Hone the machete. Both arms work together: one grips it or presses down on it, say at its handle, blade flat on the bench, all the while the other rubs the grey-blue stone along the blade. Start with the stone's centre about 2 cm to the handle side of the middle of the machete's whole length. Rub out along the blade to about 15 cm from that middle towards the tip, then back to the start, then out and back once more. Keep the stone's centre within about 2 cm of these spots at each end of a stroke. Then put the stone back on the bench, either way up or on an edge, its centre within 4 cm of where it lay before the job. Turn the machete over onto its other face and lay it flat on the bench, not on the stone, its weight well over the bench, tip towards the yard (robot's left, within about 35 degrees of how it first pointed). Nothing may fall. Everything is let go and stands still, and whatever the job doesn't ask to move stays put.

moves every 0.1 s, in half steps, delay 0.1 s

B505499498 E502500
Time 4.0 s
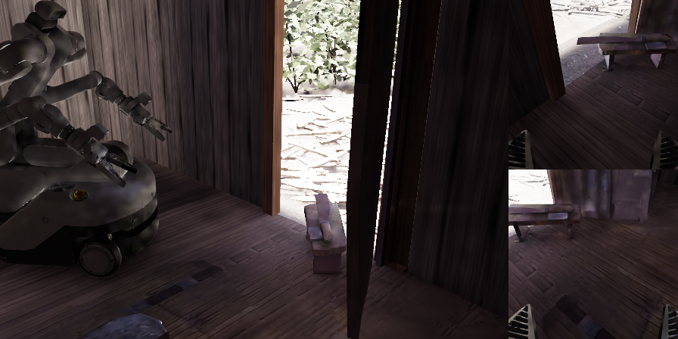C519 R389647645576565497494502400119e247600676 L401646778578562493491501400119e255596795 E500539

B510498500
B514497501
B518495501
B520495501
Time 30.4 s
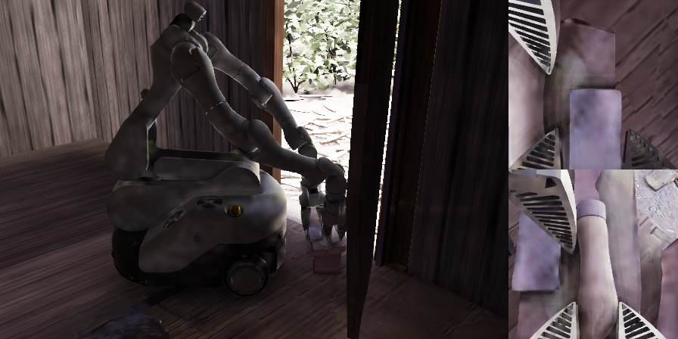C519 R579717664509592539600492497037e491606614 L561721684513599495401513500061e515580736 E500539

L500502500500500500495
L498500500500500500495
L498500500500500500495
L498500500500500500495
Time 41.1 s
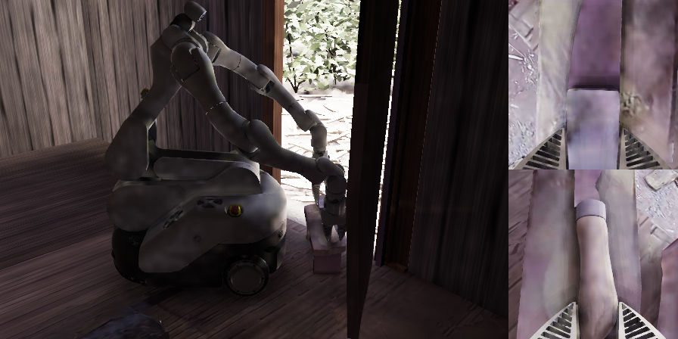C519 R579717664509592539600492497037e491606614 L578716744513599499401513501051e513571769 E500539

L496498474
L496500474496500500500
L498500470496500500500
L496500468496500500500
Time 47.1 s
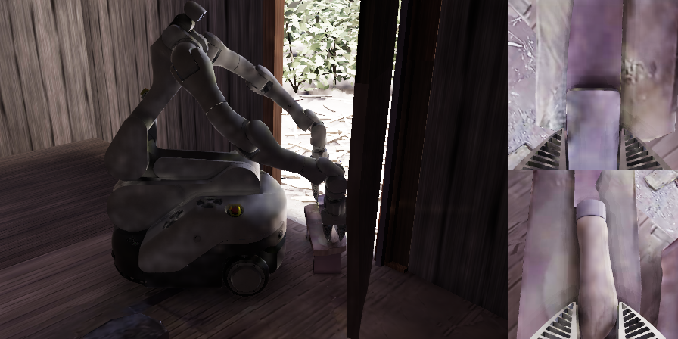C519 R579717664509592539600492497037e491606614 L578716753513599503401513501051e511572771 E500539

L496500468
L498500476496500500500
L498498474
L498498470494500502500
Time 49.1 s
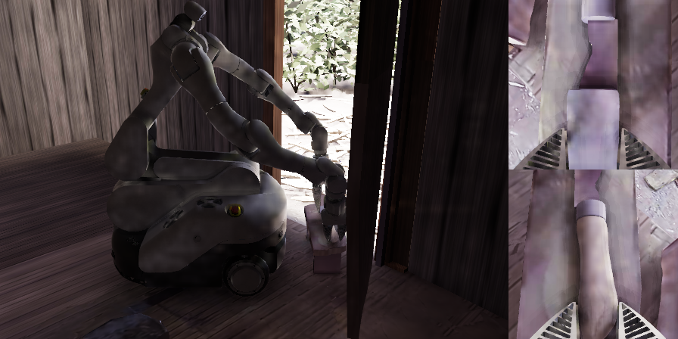C519 R579717664509592539600492497037e491606614 L577715726513599489401513501051e512575767 E500539

L498498476496500500500
L498500478
L496500482496500500500
L496500484
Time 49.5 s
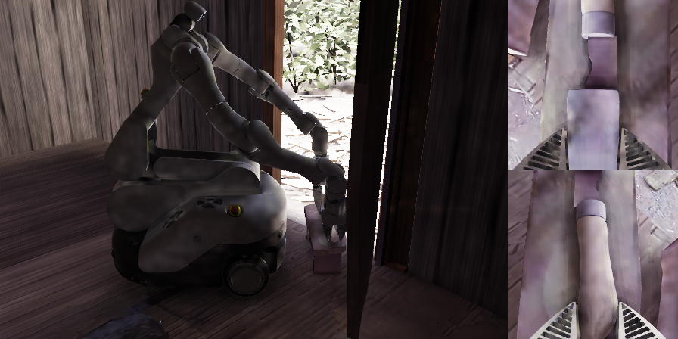C519 R579717664509592539600492497037e491606614 L577715722513598487401513501051e512575766 E500539

L498500484
L498498482496500502500
L498498486
L498500490
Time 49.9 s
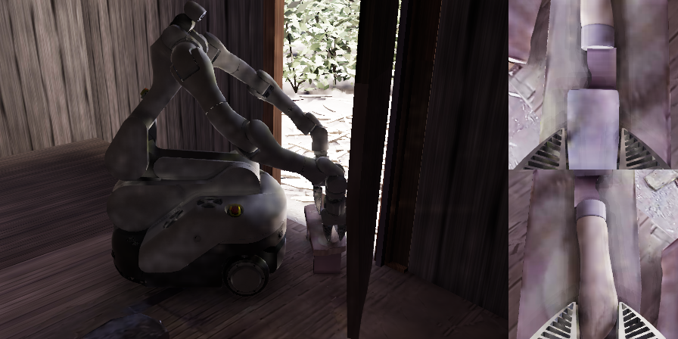C519 R579717664509592539600492497037e491606614 L577715720512598485401513501051e512576765 E500539

L498500488
L498498488
L498498490498500500500e496506504
L498500490e494506504
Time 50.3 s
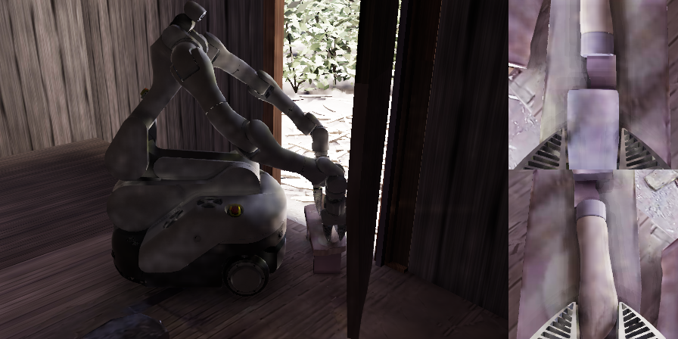C519 R579717664509592539600492497037e491606614 L578715717512598484401513501051e512576764 E500539

L492504492
L496500490498500500500
L498498490
L498500492
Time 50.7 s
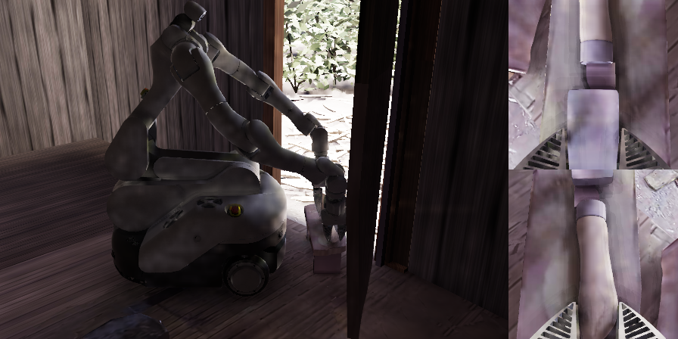C519 R579717664509592539600492497037e491606614 L577715716513598483401513501051e512577764 E500539

L500500492
L500498490498500502500
L500500496
hold
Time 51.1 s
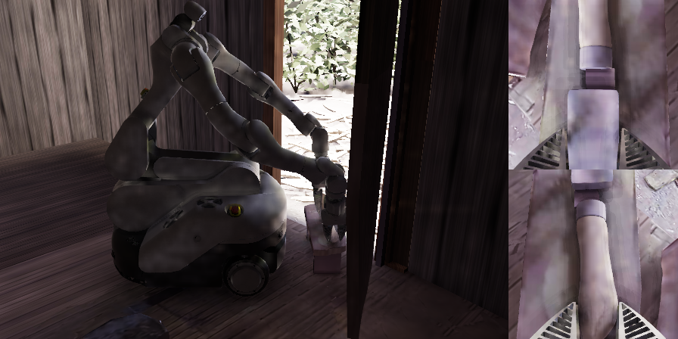C519 R579717664509592539600492497037e491606614 L577715714512598483401513501051e512577764 E500539

hold
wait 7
L494488496
L488478492
L486476496
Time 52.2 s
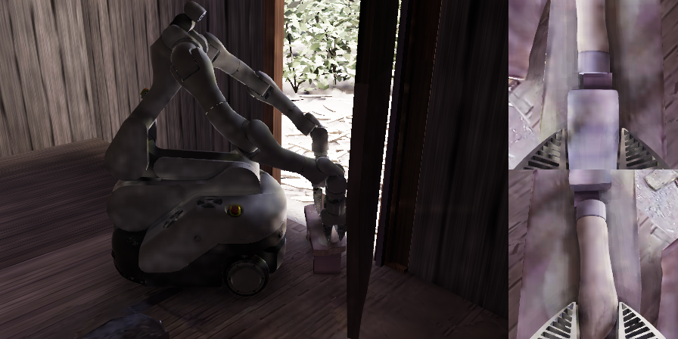C519 R579717664509592539600492497037e491606614 L576714713512598482401512502051e512577765 E500539

L488478498
L486486492
L486496484
L484500480502498498500
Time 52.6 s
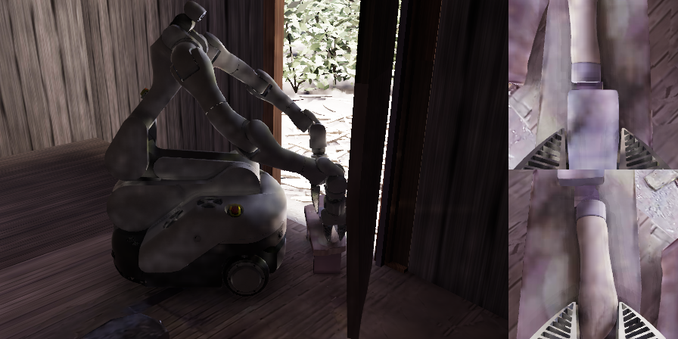C519 R579717664509592539600492497037e491606614 L573710711512598482401512502051e511575768 E500539

L482502476
L484502482
L486504482
L484504480502498500500
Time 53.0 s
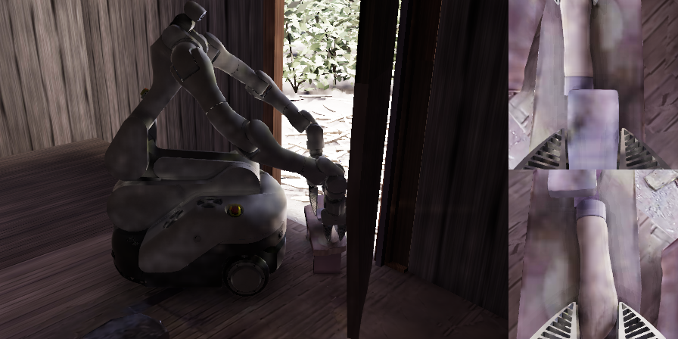C519 R579717664509592539600492497037e491606614 L571710707513598483401513501051e511576767 E500539

L482506474
L482506474
L482504476
L482504478502500500500
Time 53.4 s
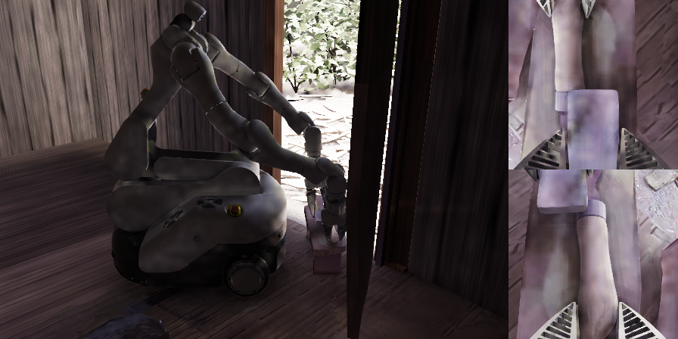C519 R579717664509592539600492497037e491606614 L568711702513598483401513501051e511578765 E500539

L482506476
L480506474
L480508476504500500500
L482506480
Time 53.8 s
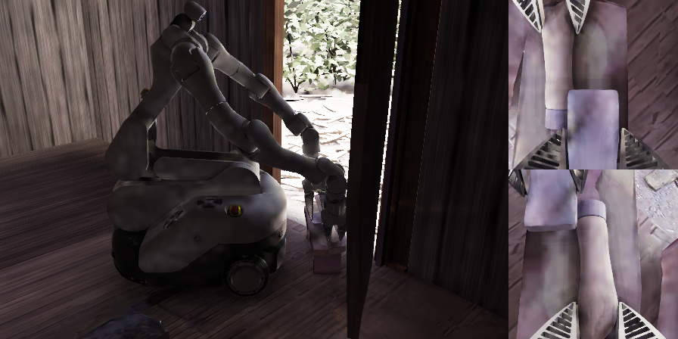C519 R579717664509592539600492497037e491606614 L565711697513598484401513500051e511579762 E500539

L482508480
L484510480
L484510480
L486510486502498500500
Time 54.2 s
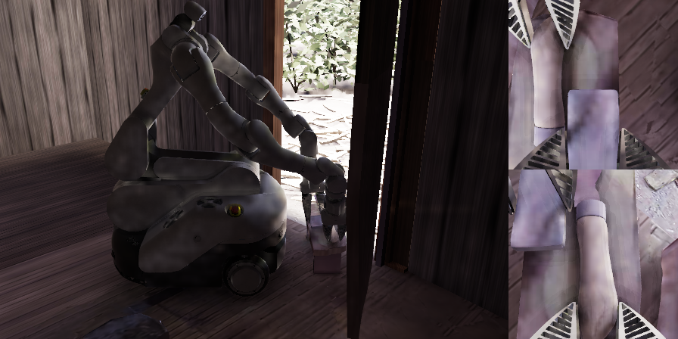C519 R579717664509592539600492497037e491606614 L562712692513598485401513501051e511581759 E500539

L488510490
L490508490
L496510494
L500514498
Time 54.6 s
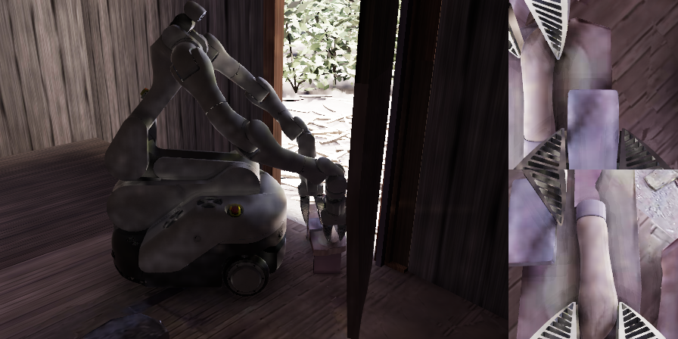C519 R579717664509592539600492497037e491606614 L560713689513598485401513500051e511582757 E500539

L500514496
L500512494
L500512496
L500510496
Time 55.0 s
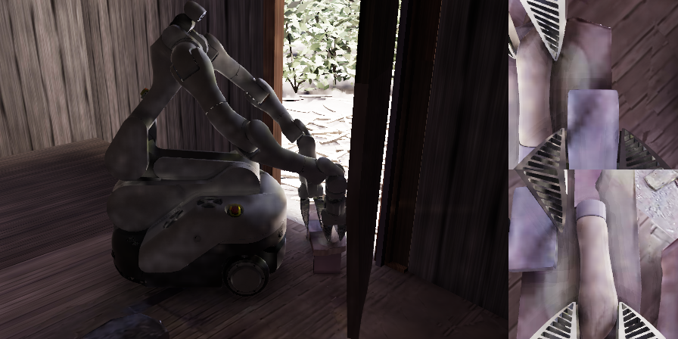C519 R579717664509592539600492497037e491606614 L560715688513598486401513499051e511583755 E500539

L500510496
L500510498
L500510498
L500510498
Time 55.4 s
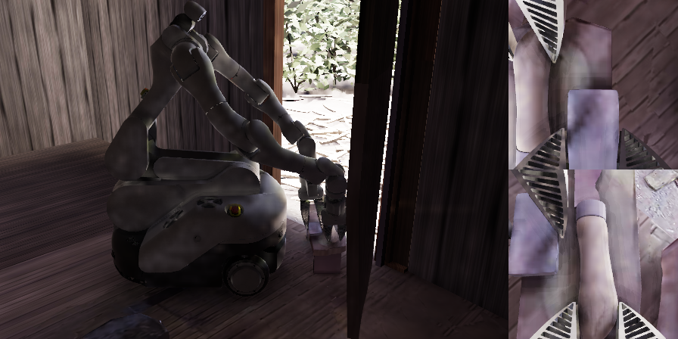C519 R579717664509592539600492497037e491606614 L560717687513598486401513499051e511584753 E500539

L500510498
L500510498
L500510500
L500510500
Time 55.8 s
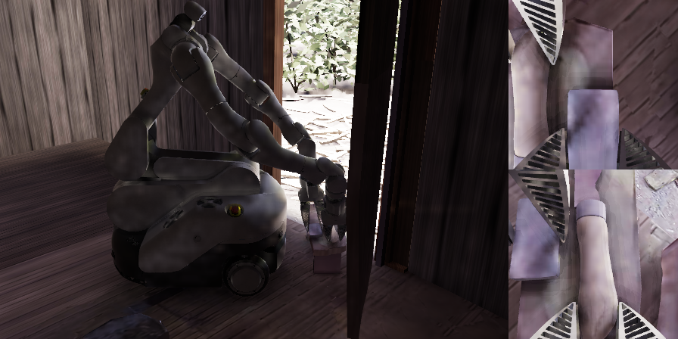C519 R579717664509592539600492497037e491606614 L561718686513598485401513499051e511585752 E500539

L500512500
L500510500
L500510500
L500506502502502500514
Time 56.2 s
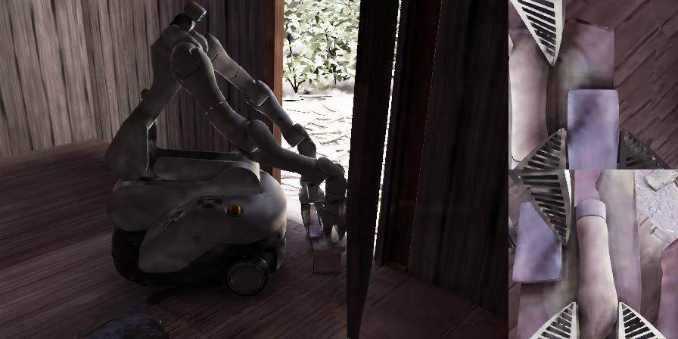C519 R579717664509592539600492497037e491606614 L561720686513598485401513499051e511585750 E500539

L498504502502502500510
L500502502502500500505e494510498
L500502504e494510500
L492508504
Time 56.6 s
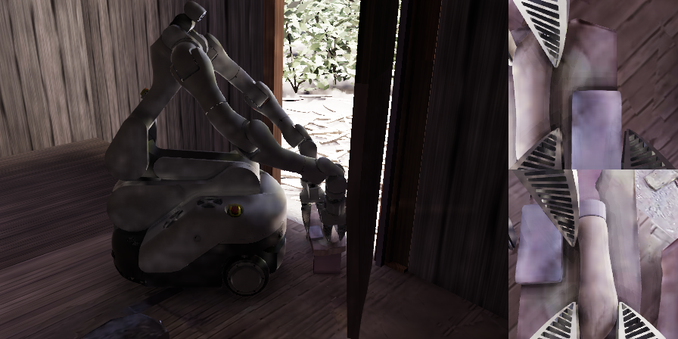C519 R579717664509592539600492497037e491606614 L562720686513598486401513500060e511586750 E500539

L496504506
hold
hold
hold
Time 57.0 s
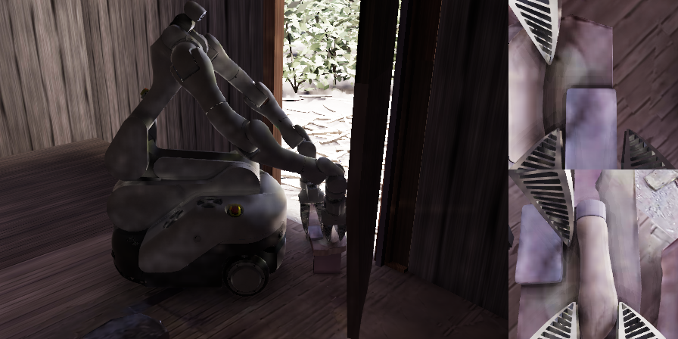C519 R579717664509592539600492497037e491606614 L561721686512598486401512500060e510586750 E500539

hold
hold
L500488504
L500478508
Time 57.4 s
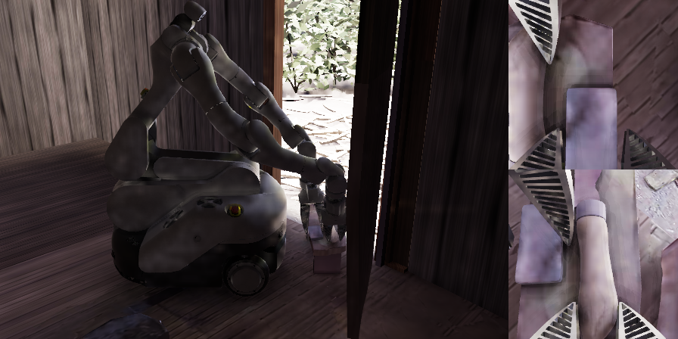C519 R579717664509592539600492497037e491606614 L560720686512598486401512500060e510586750 E500539

L502472514
L502470514
L502470514
L502472512
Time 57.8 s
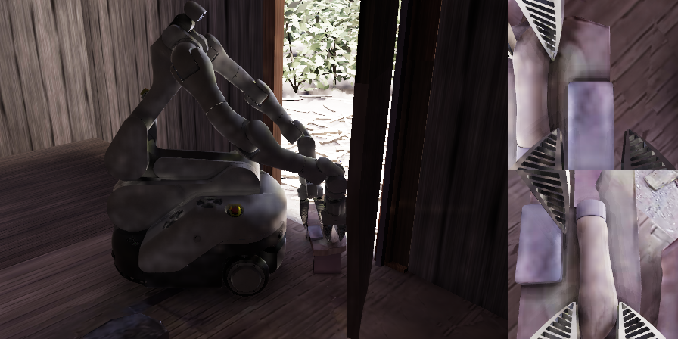C519 R579717664509592539600492497037e491606614 L560715688512598487401512500060e510585755 E500539

L502478518
L502482524
L502484528
L502484528
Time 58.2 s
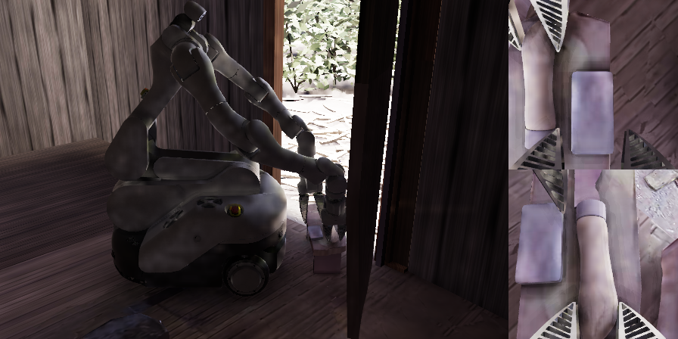C519 R579717664509592539600492497037e491606614 L560711692512598486401513500060e510582760 E500539

L504484528
L504484528
L504486522
L504488522
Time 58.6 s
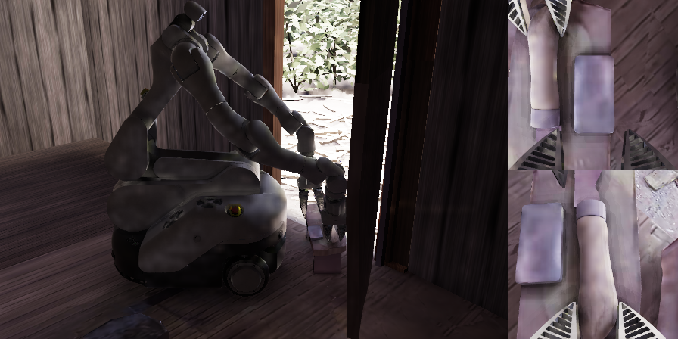C519 R579717664509592539600492497037e491606614 L560708698512598487401513500060e510580765 E500539

L504488524
L504488526
L506488524500500500500
L506488526
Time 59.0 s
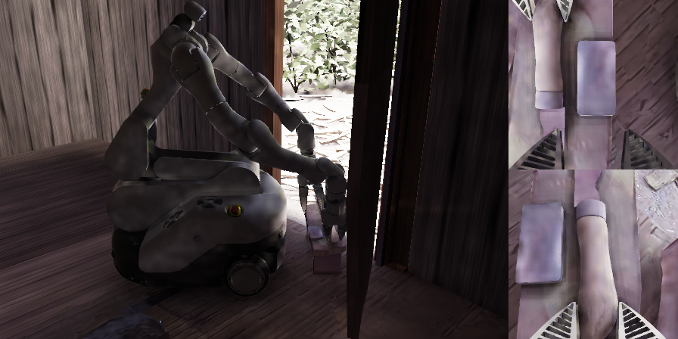C519 R579717664509592539600492497037e491606614 L561707703512598487401512499060e509578769 E500539

L506488524
L504492518
R502498500500498494490 L504494518502500500500
R502498500500498490490 L506496522
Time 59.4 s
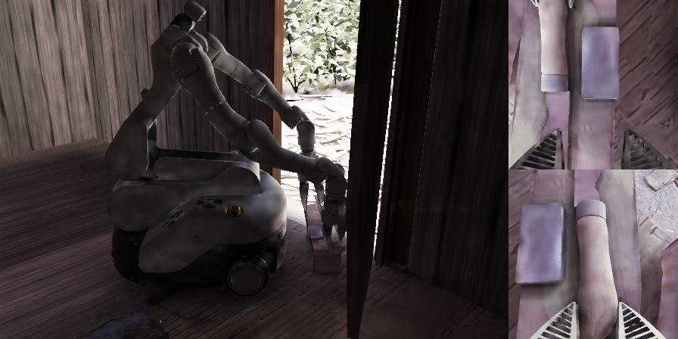C519 R579717665509591539600491498037e491606614 L562705708513598488401513499060e508576772 E500539

R500500498500500488490 L506496528502500502500
R502500498500500488490 L508498530502500502500
R502500496500500488490 L510498530504498502500
R502500496500500488490 L508498530
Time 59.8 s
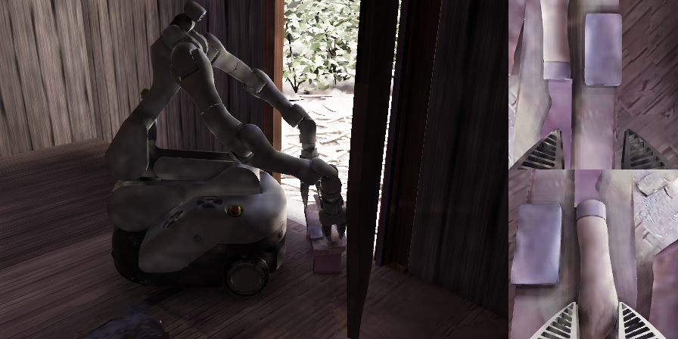C519 R579716665516590540598483499037e486608609 L562704713511599489401511499060e508575774 E500539

R502502496500500490490 L508496526
R504500496500498490490 L508498528
R504498496500498488490 L508498528502500500500
R504498496500498488490 L508498530504500502500
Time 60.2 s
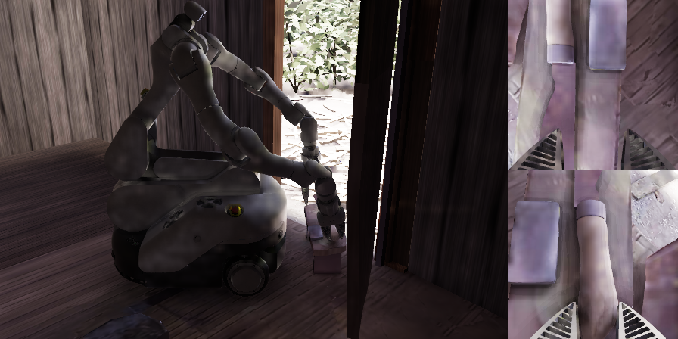C519 R580716665523589540597475499037e482610606 L564703718511599491401511498060e508573776 E500539

R502500496500500488490 L510498530
R502498496500500488490 L512496530502500500500e496500508
R502498496500500488490 L510498532504498500500
R504498496500498490490 L504500524
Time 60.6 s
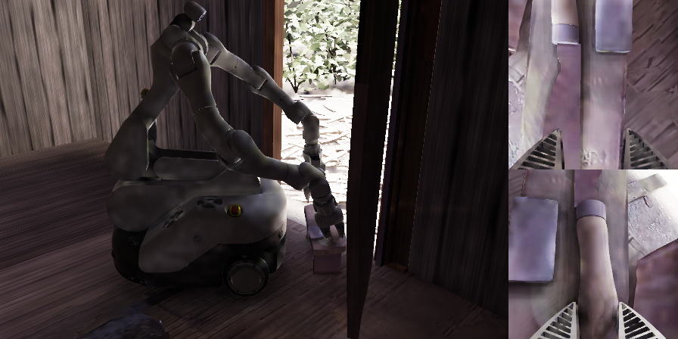C519 R580716665530586541594467500037e477611603 L566703724510599493401510498060e507572777 E500539

R504498496500498490490 L504500524502500502494
R504498498500498488490 L508498528502500502494
R502498498500500486490 L510496530
R502498498500500488490 L510496532502500500500
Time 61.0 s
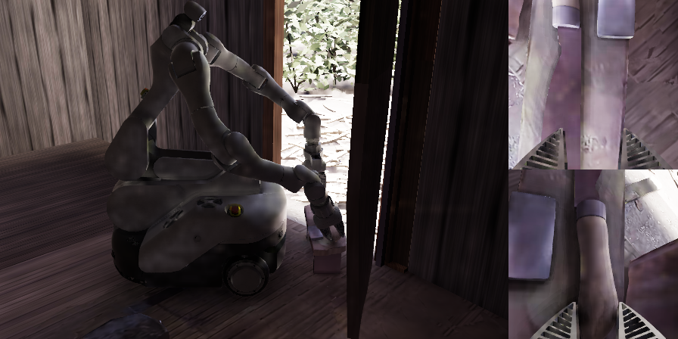C519 R581715665536584541592460501037e474612601 L566702729509599494400509497054e507571778 E500539

R502498498500498488490 L510498532504498500500
R504496498500498488490 L510498532
R502498498500500490490 L508498526
R502498498500498490490 L508498526502500502500
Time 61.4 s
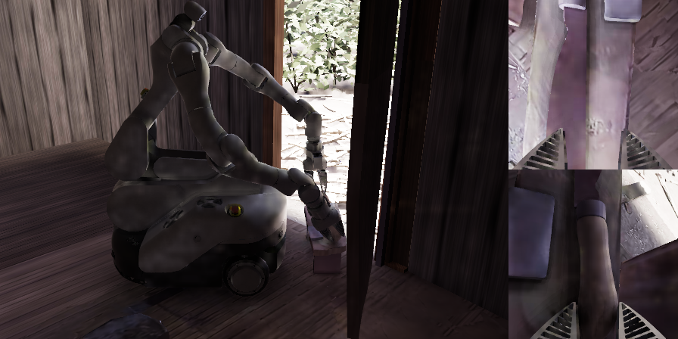C519 R581715665543580541588452502037e470613600 L568702735509600496400509496054e507570780 E500539

R502496500500498488490 L508498528
R502496500500498488490 L510496530504500500500
R500498500500498488490 L508498532
R500498500500498486490 L508498530504498502500
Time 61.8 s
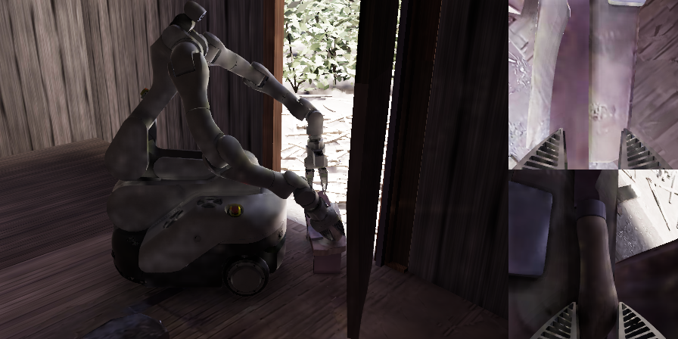C519 R582714665549577542584446503037e467613598 L569701740508600498400508496054e507568781 E500539

R500498502500498488490 L508498532
R498498502500498490490 L510496522
R498498502500498490490 L508498526
R498498500500498490490 L508498530502500502500
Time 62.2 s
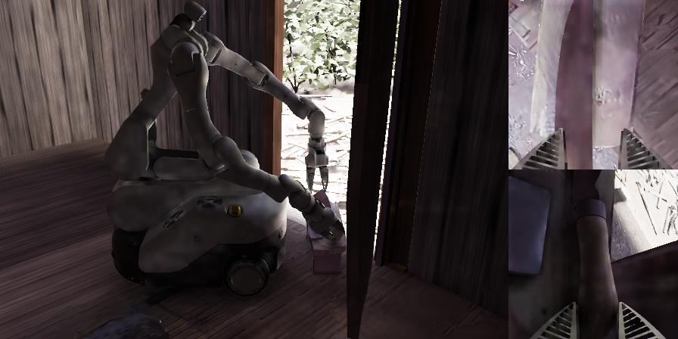C519 R582713665554572542579439503037e465614598 L571701745507600499400507495054e507567781 E500539

R498498502500498488490 L508498532
R498500502502498488490 L510496528504500500500
R498500500502498488490 L508496530
R498498500500498490490 L508496528502500502500
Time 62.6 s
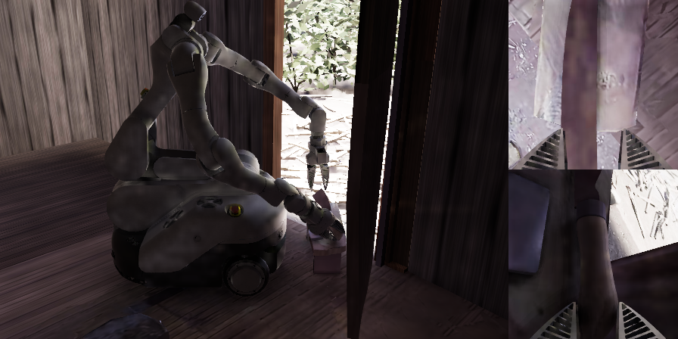C519 R583713665560567543573432504037e463614597 L572700751506600501400506494054e507566782 E500539

R498498502500500492490 L508498526502500502500
L506498514
R498500502500498494490 L504498512502500500495
R500500502500498492490 L504500516502500500495
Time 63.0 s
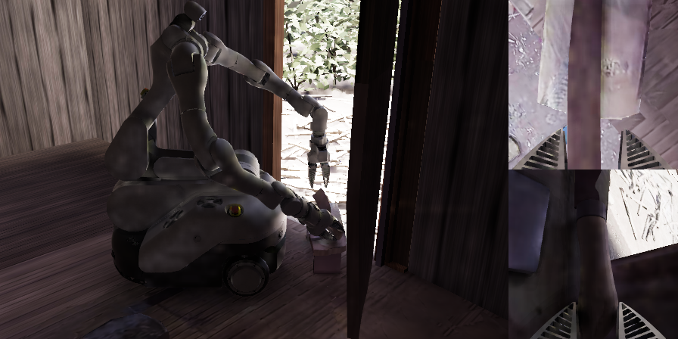C519 R583712665563564544570428504037e461614597 L573700755505600502400506494053e507565782 E500539

R498500502500500492490 L506500520
R498500502500500494490 L506498518
R498502502500498496490 L504498516502500502500
R498500502500498494490 L504498514
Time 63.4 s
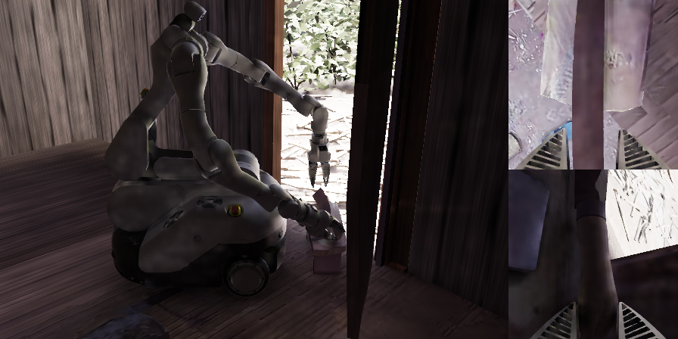C519 R583712665566561544566425504037e460615598 L574700758505600503400505493049e507565782 E500539

L506498510
R498500502500500496490 L504500510
L502500510
R498502502500500496490 L502500510
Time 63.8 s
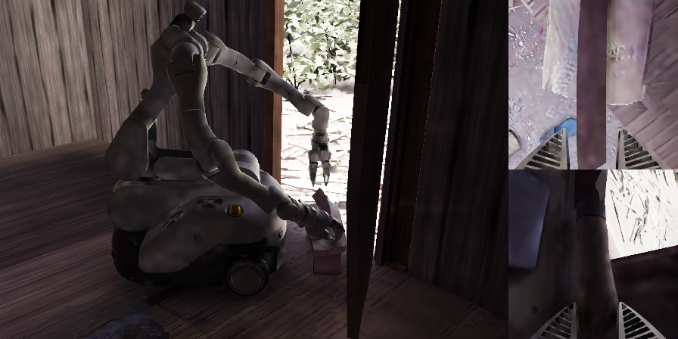C519 R583711665568559544564423505037e460615598 L574699760505600503400505493049e507565782 E500539

R498500504 L502498510502500500500
R498500502500498496490 L502498512
L504500512
R498500502500498496490 L504500512
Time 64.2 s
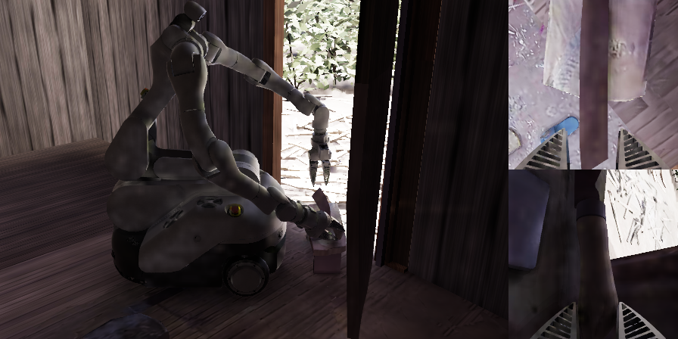C519 R583711665569557544562422505037e459615598 L575699762505600504400505493049e507564782 E500539

L502500510
R500500504500500496490 L502498508502500500500
R500500504500500494490 L502498510
R500500502 L504500512
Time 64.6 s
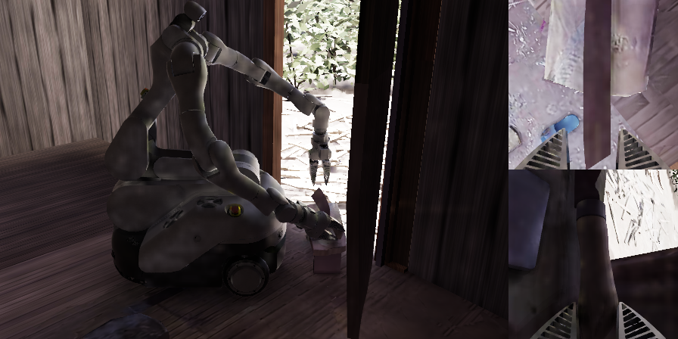C519 R583711665570556545560420505037e459615599 L575699763505600505400505493049e507564782 E500539

L502500510
hold
Le506494494
Le506494494
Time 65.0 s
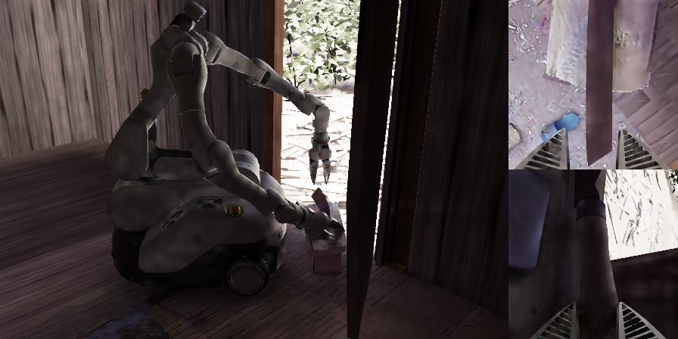C519 R583711665570555545560420505037e459616599 L575699765504600505400505492049e508564782 E500539

L506496498
hold
hold
hold
hold
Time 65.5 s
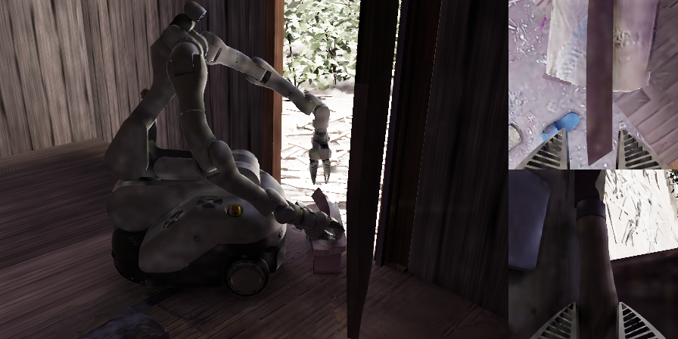C519 R583711665571555545559420505037e459616599 L575699765505600505400505493049e508563782 E500539

hold
hold
hold
L500512500500500502500
L498524502500498504500
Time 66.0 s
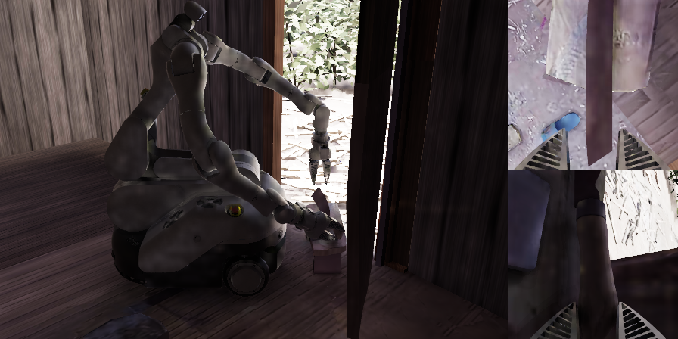C519 R583711665571555545559420505036e459616599 L576699765504600505400505493049e508563781 E500539

L496532498500498506500
L494534498500500506500
L492532496500500506500
L492530498
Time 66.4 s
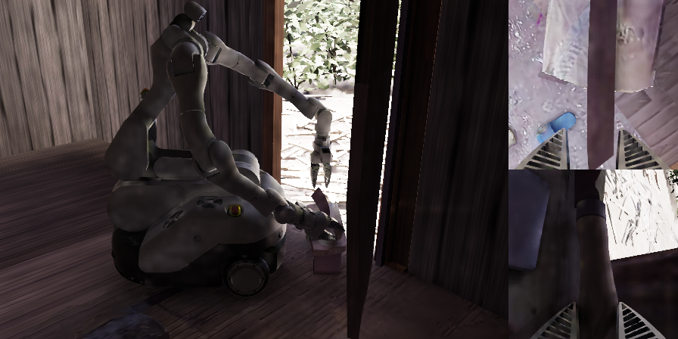C519 R583711665571555545559420505036e459616599 L576705766502600505400502492049e511566776 E500539

L494530496
L494532498
L494530498
L494528498
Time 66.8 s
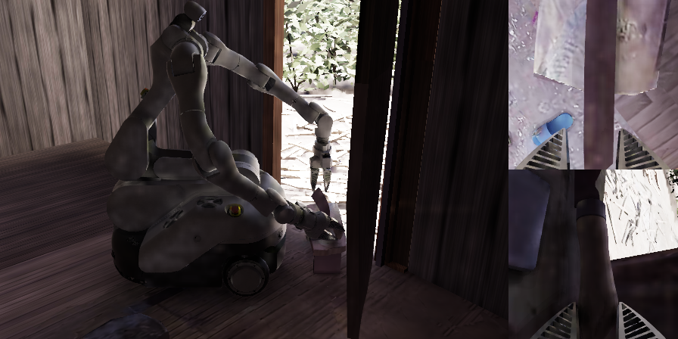C519 R583711665571555545559420505036e459616599 L576710766500600506400501491049e512569772 E500539

L496526496
L496524496
L496520496
L496516496
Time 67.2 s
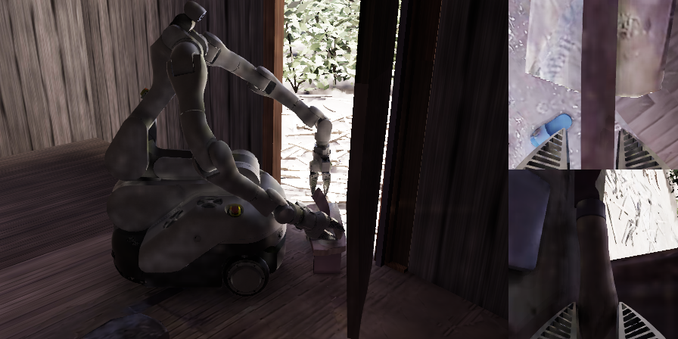C519 R583711665571555545559420505036e459616599 L575715766500600506400501491049e513572768 E500539

L496514496
L498512496
R500500500500500500504 L492508496498500502487
L490504494498500502487
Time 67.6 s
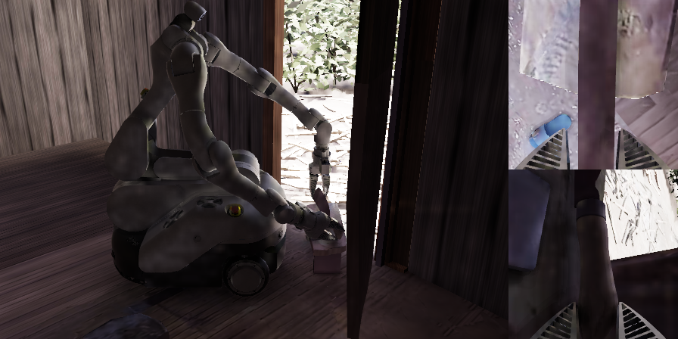C519 R583711665571555545559420505037e459616599 L575717766500600506400501492045e513574766 E500539

L488502496500500502495
L490502496
L488502498500500500488
R500500500 L486502500500500500488
